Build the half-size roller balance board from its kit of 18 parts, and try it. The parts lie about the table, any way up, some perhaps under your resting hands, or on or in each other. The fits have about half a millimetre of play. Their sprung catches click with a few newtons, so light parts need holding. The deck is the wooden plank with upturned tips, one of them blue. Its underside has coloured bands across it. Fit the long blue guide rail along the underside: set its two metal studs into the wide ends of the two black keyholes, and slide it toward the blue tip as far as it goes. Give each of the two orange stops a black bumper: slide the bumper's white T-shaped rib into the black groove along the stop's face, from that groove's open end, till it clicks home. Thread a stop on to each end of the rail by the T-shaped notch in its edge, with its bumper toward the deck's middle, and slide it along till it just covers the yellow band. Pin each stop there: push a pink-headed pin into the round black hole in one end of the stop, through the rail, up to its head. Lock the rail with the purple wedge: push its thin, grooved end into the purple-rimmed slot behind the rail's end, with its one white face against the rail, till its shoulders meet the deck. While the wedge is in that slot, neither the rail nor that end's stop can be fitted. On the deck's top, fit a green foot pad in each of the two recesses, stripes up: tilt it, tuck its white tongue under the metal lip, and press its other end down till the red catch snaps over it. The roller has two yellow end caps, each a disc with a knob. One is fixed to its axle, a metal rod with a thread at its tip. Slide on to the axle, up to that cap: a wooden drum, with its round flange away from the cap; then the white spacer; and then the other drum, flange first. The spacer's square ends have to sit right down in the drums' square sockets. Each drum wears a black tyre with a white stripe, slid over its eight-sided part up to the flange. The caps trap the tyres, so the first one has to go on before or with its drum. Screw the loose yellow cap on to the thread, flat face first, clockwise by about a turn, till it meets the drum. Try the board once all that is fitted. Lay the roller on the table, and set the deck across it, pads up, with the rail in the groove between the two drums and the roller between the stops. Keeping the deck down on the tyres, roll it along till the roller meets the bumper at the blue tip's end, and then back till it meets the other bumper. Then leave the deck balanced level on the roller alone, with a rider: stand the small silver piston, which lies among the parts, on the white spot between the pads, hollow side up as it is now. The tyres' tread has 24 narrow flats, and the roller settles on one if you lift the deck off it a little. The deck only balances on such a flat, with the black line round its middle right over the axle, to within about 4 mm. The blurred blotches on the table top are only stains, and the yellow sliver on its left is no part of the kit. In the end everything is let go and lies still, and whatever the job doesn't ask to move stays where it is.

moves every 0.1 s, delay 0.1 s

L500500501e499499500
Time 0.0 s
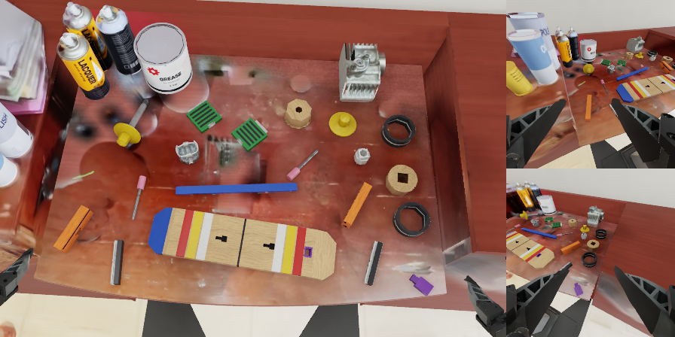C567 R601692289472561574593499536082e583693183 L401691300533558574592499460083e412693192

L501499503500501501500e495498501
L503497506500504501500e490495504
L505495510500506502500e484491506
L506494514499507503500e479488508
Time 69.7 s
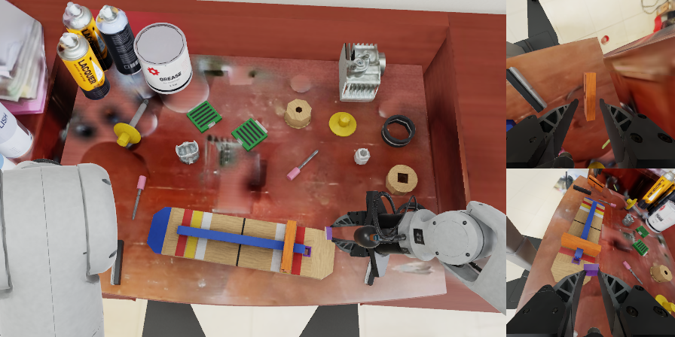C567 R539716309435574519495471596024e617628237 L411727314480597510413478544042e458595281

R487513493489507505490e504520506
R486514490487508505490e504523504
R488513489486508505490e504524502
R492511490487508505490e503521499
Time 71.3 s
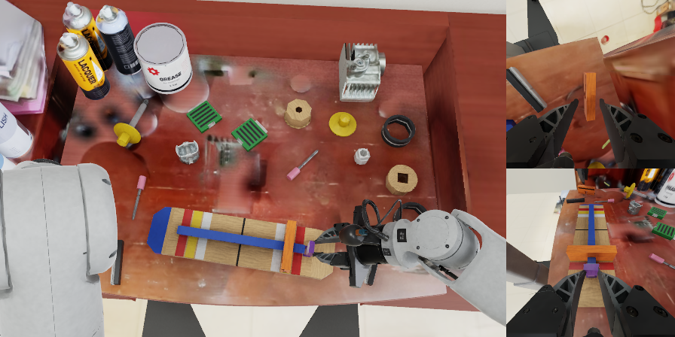C567 R532724303429569510515501599024e619641239 L411727314480597510413478544042e458595281

R499502500
hold
hold
hold
R500500501
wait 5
R499501500
hold
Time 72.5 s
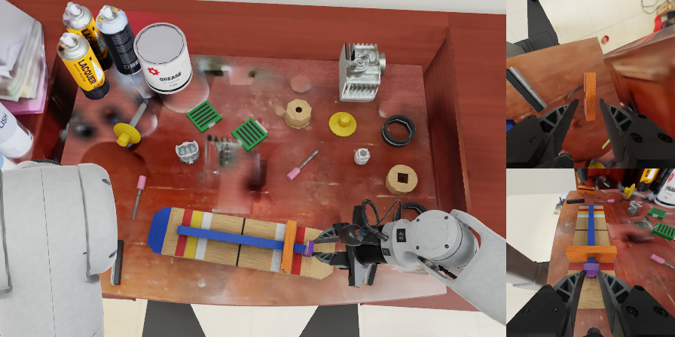C567 R531724304428569510515501599024e619641240 L411727314480597510413478544042e458595281

R500503500
R500504500
R500504499
R500503499
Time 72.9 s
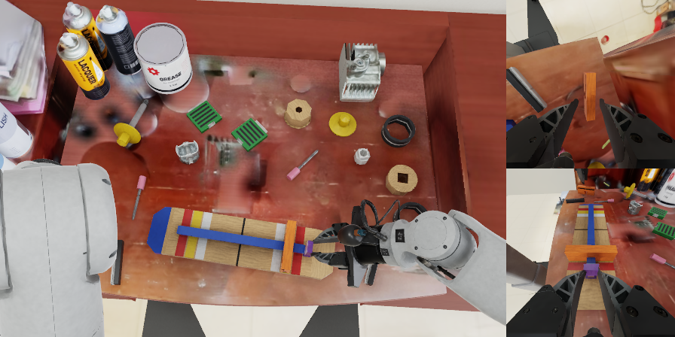C567 R531725304428569510515501599024e619641241 L411727314480597510413478544042e458595281

R500503500
R500503500
R500503499
R500503499
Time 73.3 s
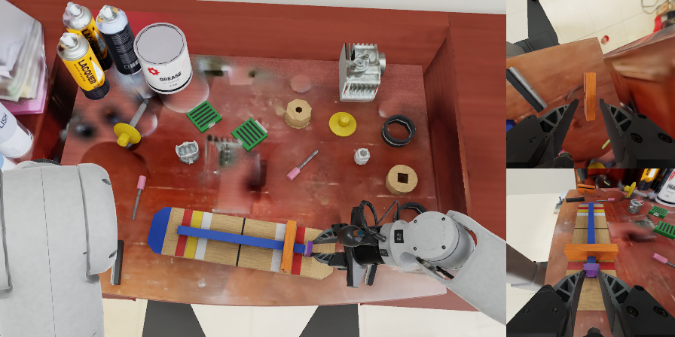C567 R531726304428569510515501599024e619641241 L411727314480597510413478544042e458595281

R500504500
R500503500
R500502500
R500503500
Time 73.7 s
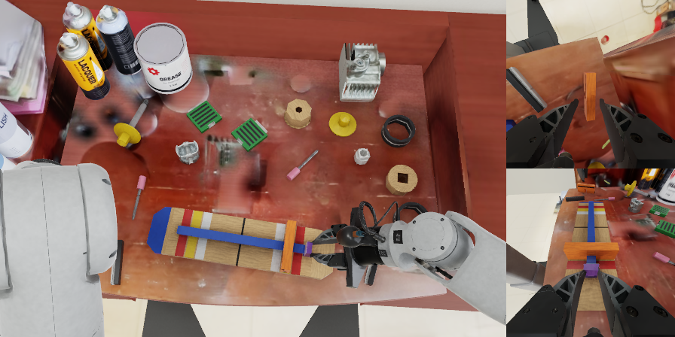C567 R531727304428569510515501599024e619641242 L411727314480597510413478544042e458595281

R500503500
R500503499
R500503499
R500503499
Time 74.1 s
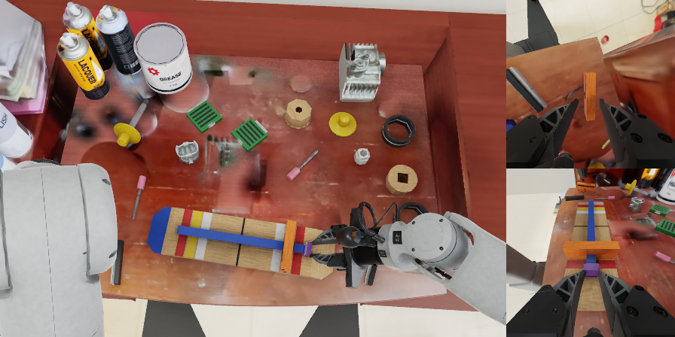C567 R531728304428569510515501599024e618641243 L411727314480597510413478544042e458595281

R500502499
R500502499
R500502499
R501502499
R501502499
R501502499
R501502499
R501502499
R501502499
R501502499
R501502499
R501502499
R501502499
R501503499
R501504499
R501504499
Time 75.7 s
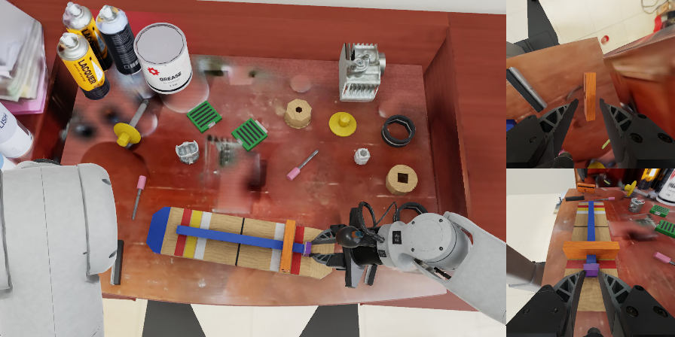C567 R530728304428568510514501599024e618641243 L411727314480597510413478544042e458595281

R501504499
R501504499
R502504499
R502504499
R502504498
R502504498
R502504499
R502504499
R502504498
R502504498
R502504499
R502504499
R502504498500501499514 L499506502
R502504498500501499512 L498512503
R502503498499500500509 L498515503
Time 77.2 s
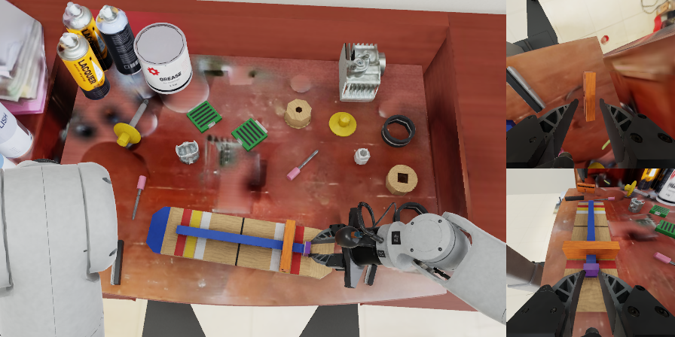C567 R531729304428569511515500599029e618641243 L411728314480597510413477544042e458596282

L499516502
L499515503
L499510501
R503495500 L499504500
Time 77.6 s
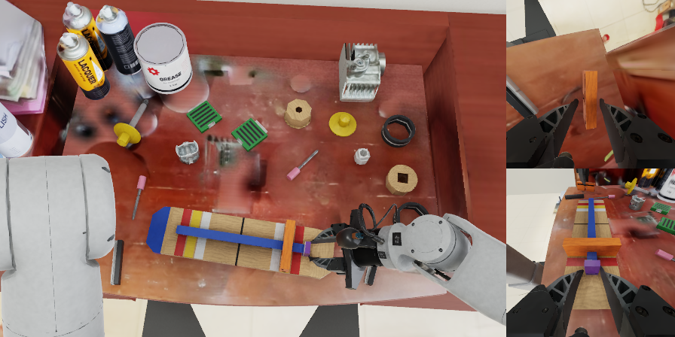C567 R531730303428569510515501599034e618641242 L410734315480597510413478544042e456600286

R506492500 L500502501
R508492501
R508493500 L500501501
R507493500 L499501500
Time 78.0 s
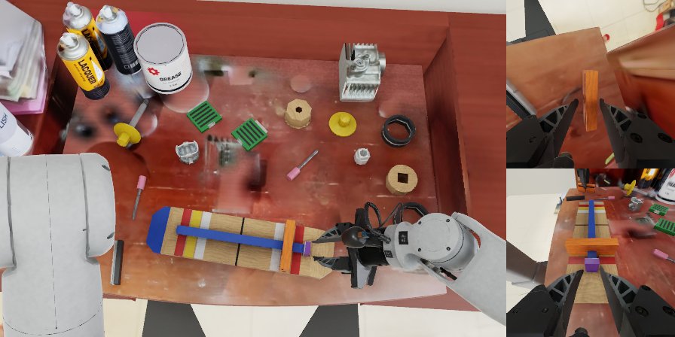C567 R533727303428569510515501599034e619641240 L410734315480597510413478544042e456601286

R505493500 L499502500
R505494500
R504495499
R503496500
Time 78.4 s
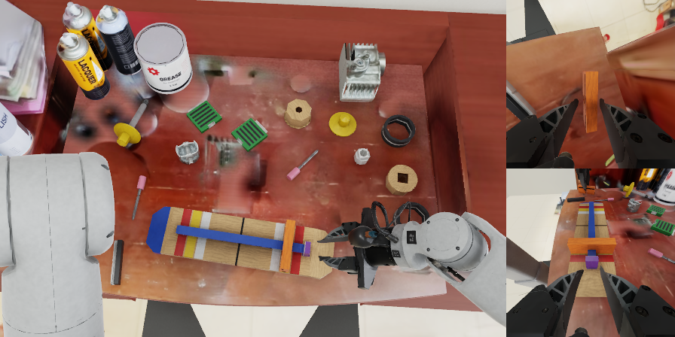C567 R536725303428569510515501599034e620643236 L410734315480597510413478544042e456601286

R501498500 L500500501500500500460
L500500500500500500460
L500500500500500500474
L500500499500500500483
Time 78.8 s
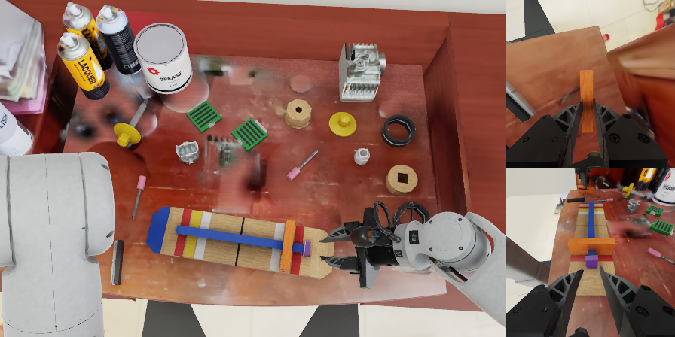C567 R536725303428569510515501599034e620643235 L410734316480597510413478544018e456601286

L500500499500500500483
L500500500500500500483
L500498500
L500496500
L500495500
L500495499
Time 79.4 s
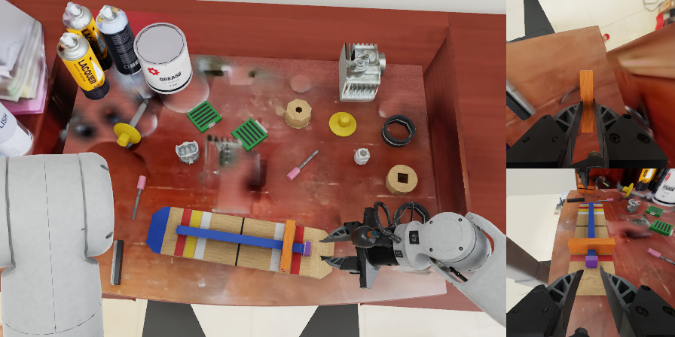C567 R536724303428569510515501599034e620643235 L410734316480597511413478544018e456601286

L500495499
L500496499
L500496499
L500496498
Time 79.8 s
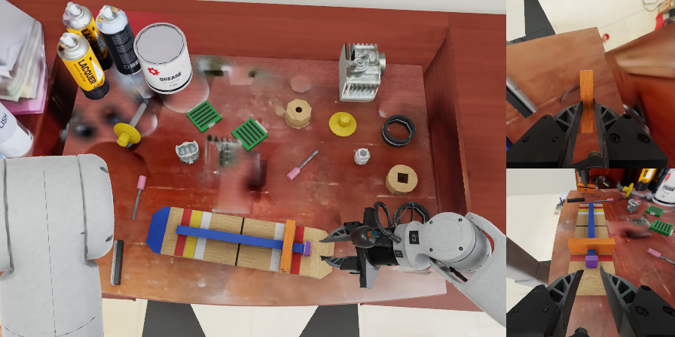C567 R536724303428569510515501599034e620643235 L410732316480597511413478544018e456600285

L500496499
L500497499
L500497499
L500496499
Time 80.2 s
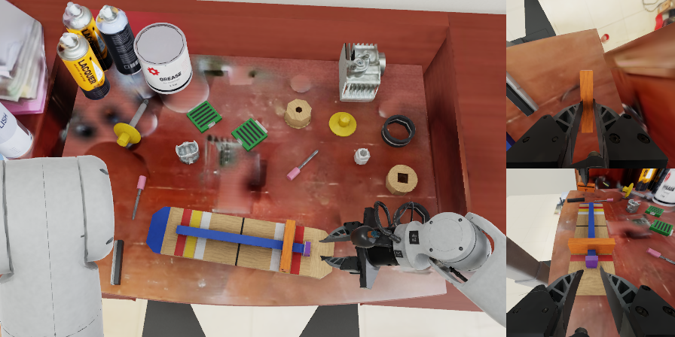C567 R536724303428569510515501599034e620643235 L410731316480597511413478544018e456599284

L500496499
L500496499
L500497499
L500497499
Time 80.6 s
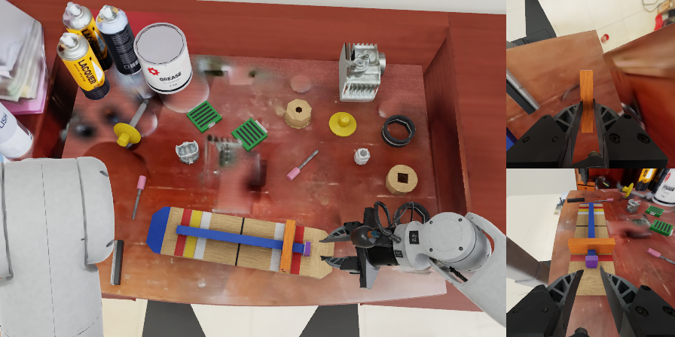C567 R536724303428569510515501599034e620643235 L410730316480597511413478544018e457598284

L500497499
L500498499
hold
hold
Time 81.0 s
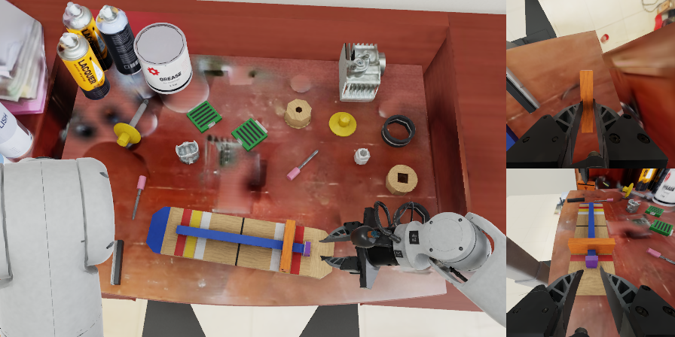C567 R536724303428569510515501599034e620643235 L410729316480597511413478544018e457597283

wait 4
L507499502501498500490e500497497
L525498506502492497490e497491491
L549494509502487493490e493484484
L563489507501487491490e491480479
L563486504500490491490e491482479
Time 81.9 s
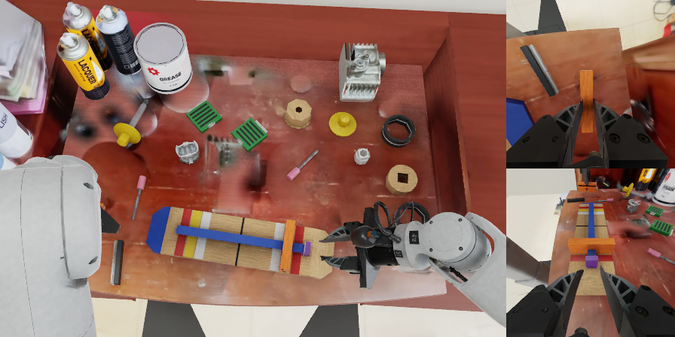C567 R536724303428569510515501599034e620643235 L423728316484598508407482531018e455594279

L545488501500494493490e494488485
L520494502500498497490e497494493
L505498501
hold
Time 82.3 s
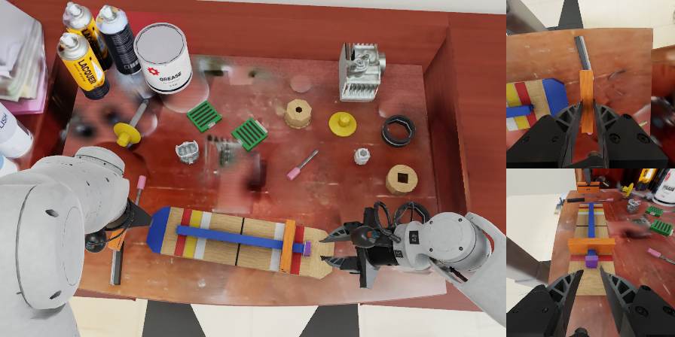C567 R536724303428569510515501599034e620643235 L437724315490599506404489524018e453589274

hold
hold
L513503503500498498490e497502502
L543509504498494495490e493505507
L568511500495493491490e490508510
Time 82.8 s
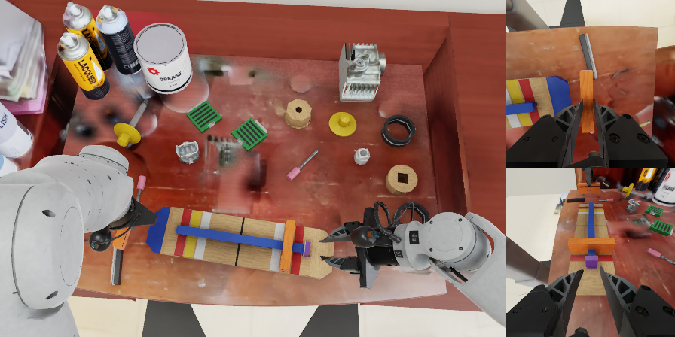C567 R536724303428569510515501599034e620643235 L444725316492600504402492519018e452590275

L561507496495495491490e492507509
L529503497498498496490e496503504
L507501499
hold
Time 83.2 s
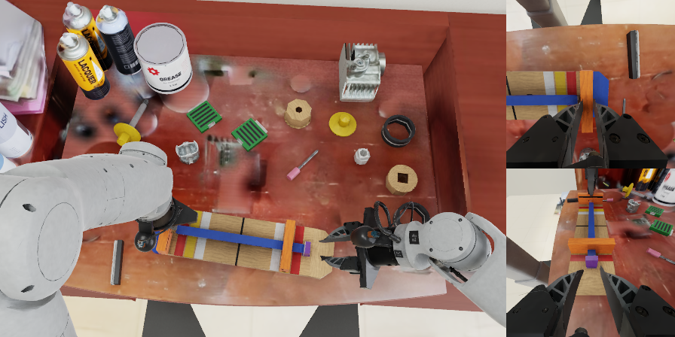C567 R536724303428569510515501599034e620643235 L460727315499600500401499515018e450592278

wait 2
L501501501
L502501501
L502501501
L502502501
L503502502501501500490
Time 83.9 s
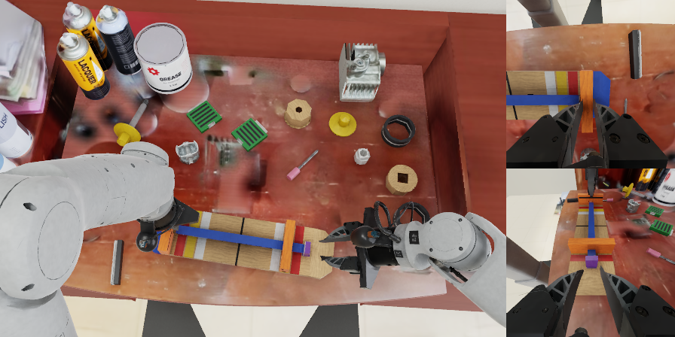C567 R536724303428569510515501599034e620643235 L460727315500600500401500515018e450592278

L502501501
hold
hold
hold
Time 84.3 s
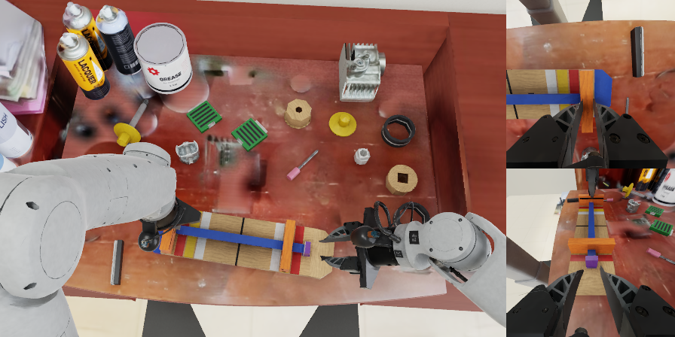C567 R536724303428569510515501599034e620643235 L461728315500600500401500515018e451592278

hold
L500500500500500500514
hold
L500500500500500500496
L500500500500500500490
L500500500500500500495
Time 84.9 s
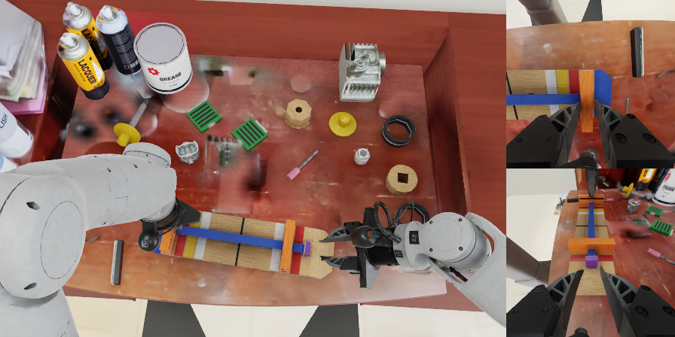C567 R536724303428569510515501599034e620643235 L461728315500600500401500515019e451592278

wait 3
L501500500
L503500500
L504500500
L503500500
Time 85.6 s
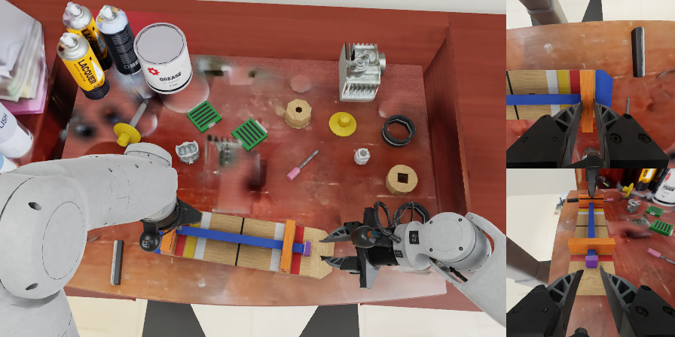C567 R536724303428569510515501599034e620643235 L462728315500600500401500515019e451592278

L503500500
L502500500
L502500500
L503500500
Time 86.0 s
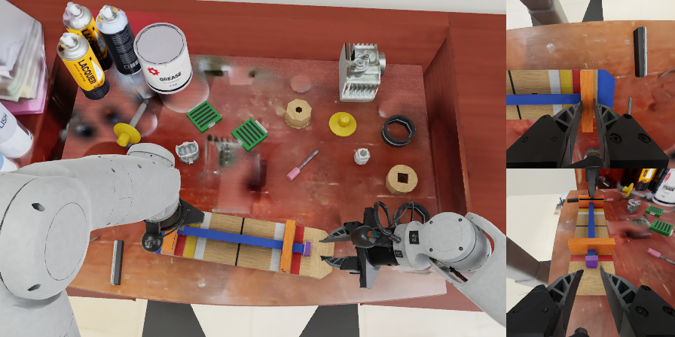C567 R536724303428569510515501599034e620643235 L463728315500600500401500515019e452592278

L504500500
L503500500
L503500500
L503500500
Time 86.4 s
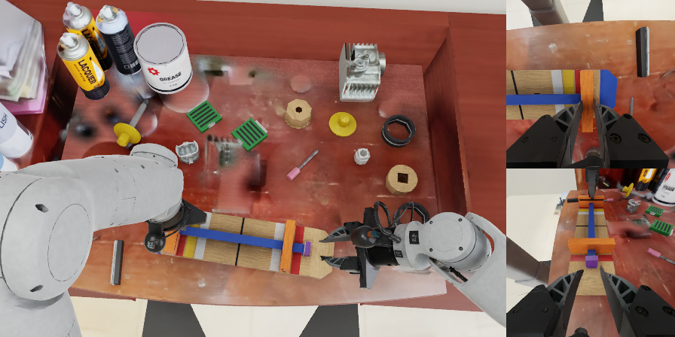C567 R536724303428569510515501599034e620643235 L464728315500600500401500515019e452592278

hold
hold
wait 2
L503500499
L506500499
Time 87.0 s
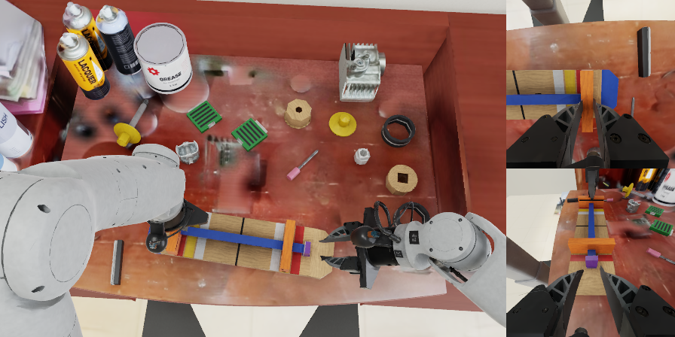C567 R536724303428569510515501599034e620643235 L465728314500600500401500515019e453592278

L507500499
L506500499
L505500500
L505500500
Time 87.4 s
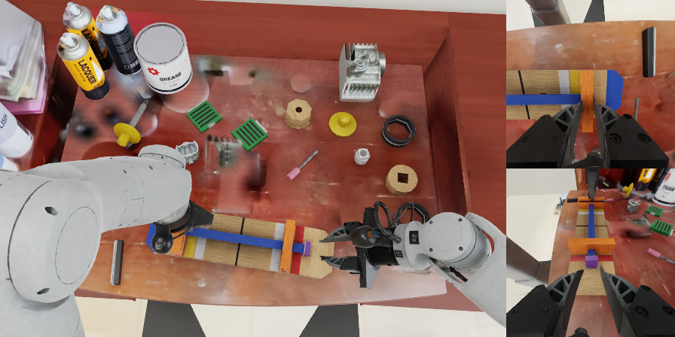C567 R536724303428569510515501599034e620643235 L467728314500600500401500515019e454592278

L504500499
L504500500
L503500500
L503500500
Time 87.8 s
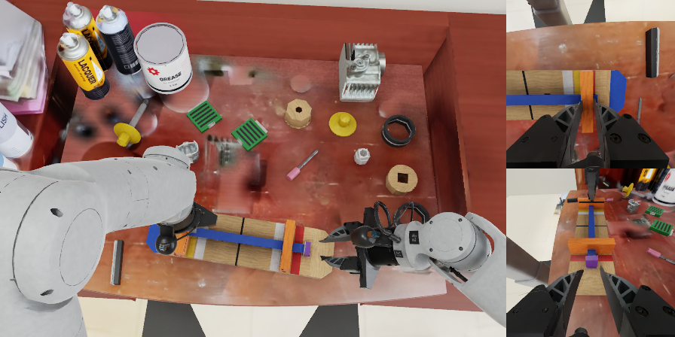C567 R536724303428569510515501599034e620643235 L469728314500600500401500515019e455592278

L503500500
L503500500
L503500500
L503500500
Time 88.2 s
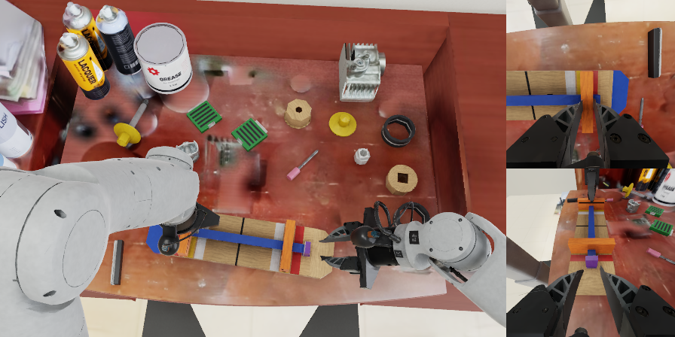C567 R536724303428569510515501599034e620643235 L470728313500600500401500515019e456592278

L503500501
L503500501
L503500500
L503500500
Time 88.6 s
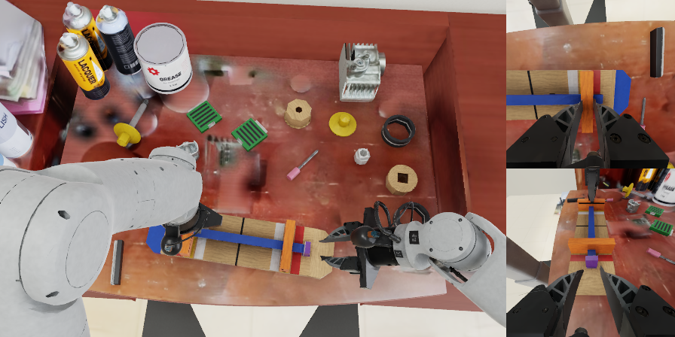C567 R536724303428569510515501599034e620643235 L471728313500600500401500515019e457592278

L503500500
L503500500
L502500500
hold
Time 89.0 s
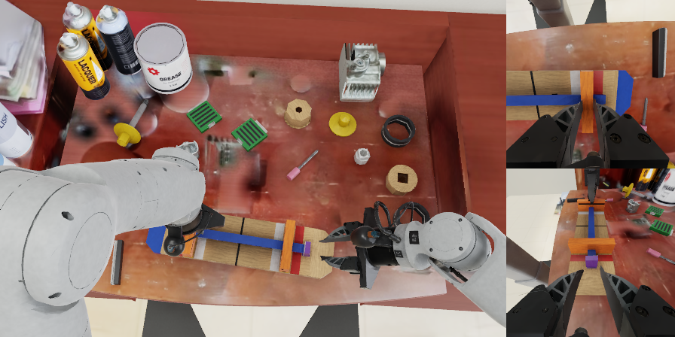C567 R536724303428569510515501599034e620643235 L472728313500600500401500515019e457592278

hold
hold
L500500501500500500512
L500500501500500500512
L500500500500500501507
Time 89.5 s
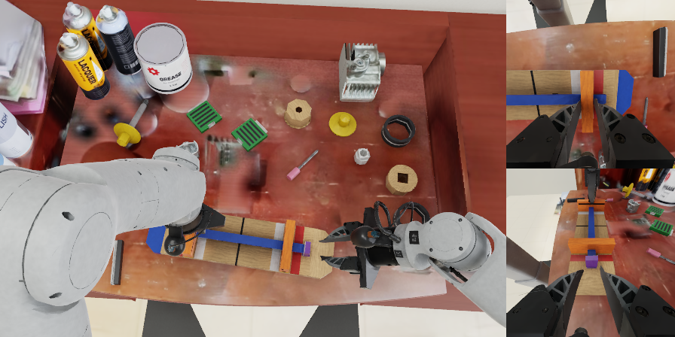C567 R536724303428569510515501599034e620643235 L472728313500600500401500515030e458592278

hold
hold
hold
L500493500
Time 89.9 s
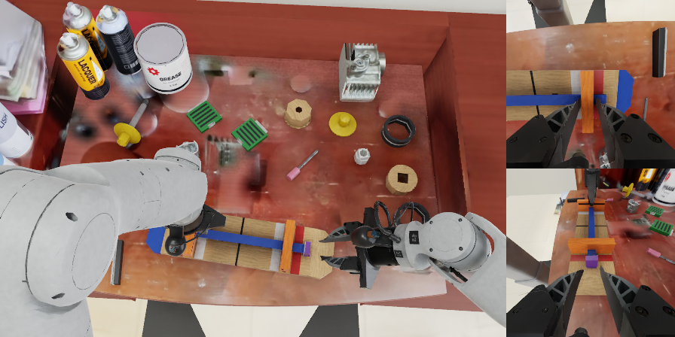C567 R536724303428569510515501599034e620643235 L472728313499600500401499515031e458592278

L500487500
L500485501
L500485500
L500485500
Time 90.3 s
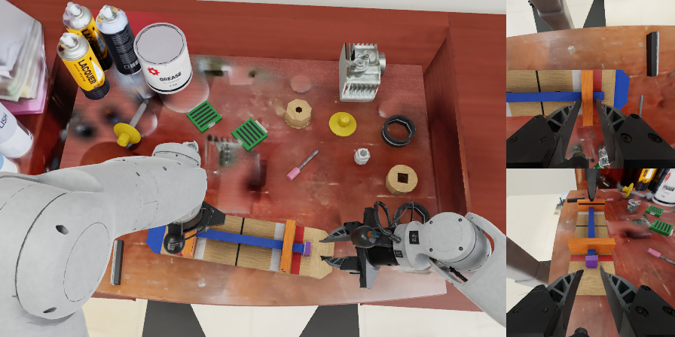C567 R536724303428569510515501599034e620643235 L472723313499600500401499516031e457590274

L500485501
L500485501
L500484500
L500484500
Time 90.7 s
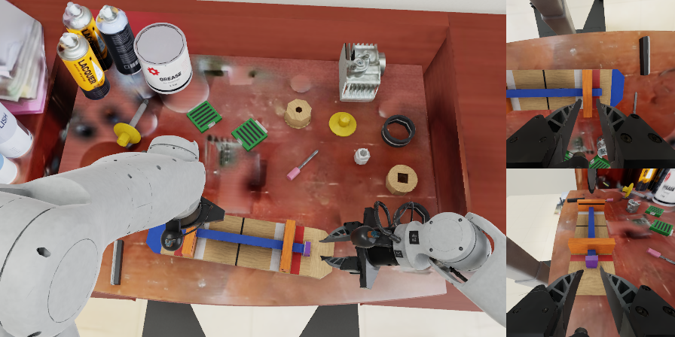C567 R536724303428569510515501599034e620643235 L472718313499600500401499516031e457587271

L500486500
L501492500
L501496500
hold
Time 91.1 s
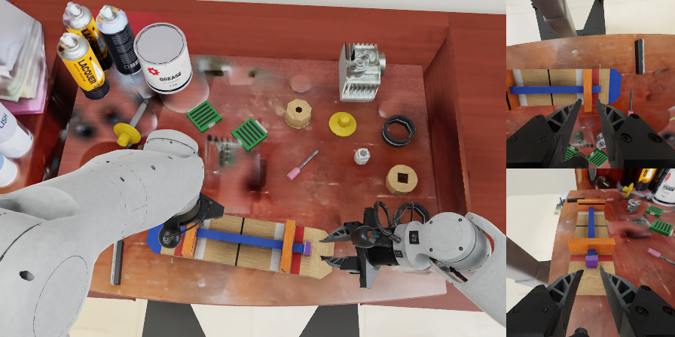C567 R536724303428569510515501599034e620643235 L473713313499600500401499515031e456585268

hold
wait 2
L496503509501499498500e497503505
L484512530503498496500e493512519
L464524552504497496500e490524534
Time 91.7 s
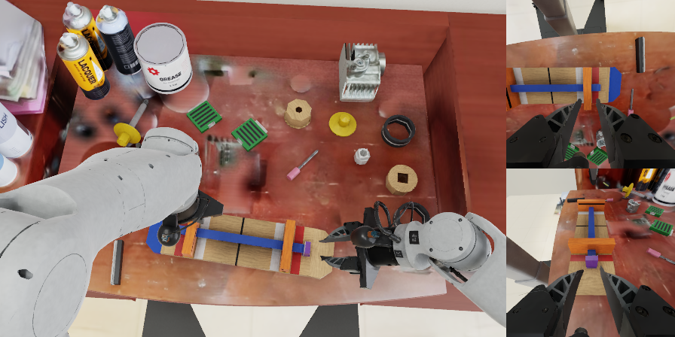C567 R536724303428569510515501599034e620643235 L472714317501600502401501515031e455586270

L443534558503498498500e488535543
L428539549502499501500e488540543
L429537532500501503500e489538535
L450526515499501504500e493527522
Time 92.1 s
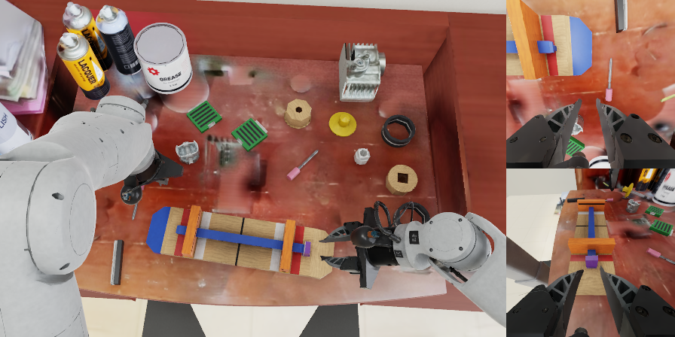C567 R536724303428569510515501599034e620643235 L450725339503600507401502515031e452598283

L478513504e497512510
L496504500
hold
hold
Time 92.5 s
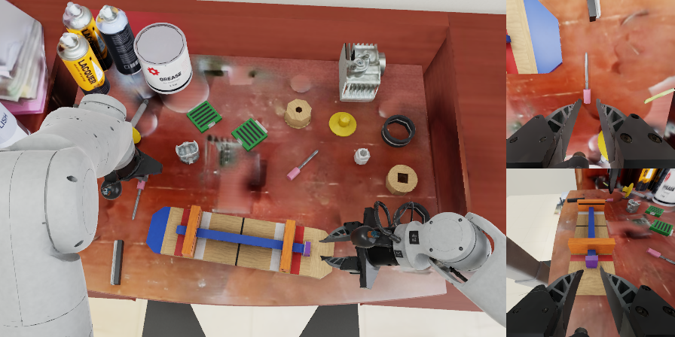C567 R536724303428569510515501599034e619642237 L441730342501600507401500515031e450603288

hold
R493496504501501499500e499496506
R475488510501501498500e494485523
R456482512501499496500e486472542
R447484507500498494500e478467551
R451491497499498493500e475470545
